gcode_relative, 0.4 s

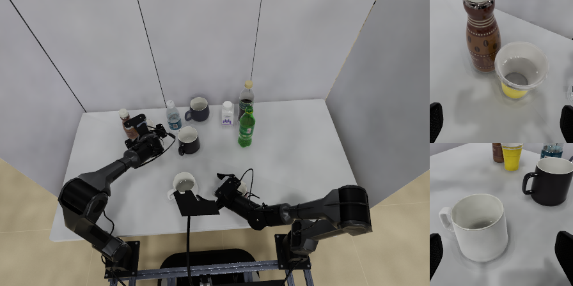R 171 -21 136, 63 68 -36, 72 -69 -4, 100. L 396 227 132, 63 34 -70, 49 -87 2, 100. Camera -184 -35 975, 54 -1 -84, -4 -100 -1

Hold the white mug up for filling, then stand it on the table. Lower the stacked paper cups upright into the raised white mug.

T1 G91 G1 X-1.5 Y26.1 Z-10.4 A0.0 B-2.1 C-2.2 S99.6
T2 G91 G1 X19.9 Y-7.8 Z-6.9 A1.5 B-1.5 C3.1 S99.6
